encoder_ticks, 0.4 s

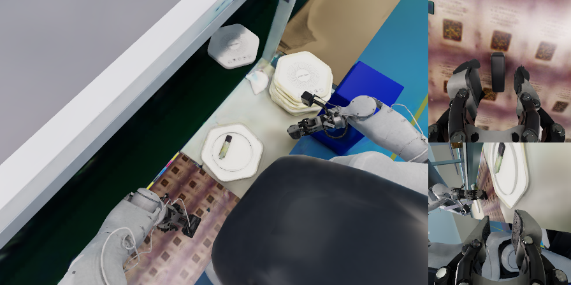R joints -157 -52 140 -103 43 -19 67, 166 -411 115, 61 67 -43, -28 -32 -90, 30. L joints -26 -86 65 -92 79 -26 31, 295 111 29, -35 -8 -93, -23 97 0, 43. Camera 198 19 967, 19 -24 -95, -78 -63 0
263,1455,3640,874,2532,1829,2814,30,1747,1065,2787,1000,2950,1755,2404,43

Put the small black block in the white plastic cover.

263,1455,3640,874,2532,1829,2814,30,1769,1056,2793,1021,2966,1764,2408,44
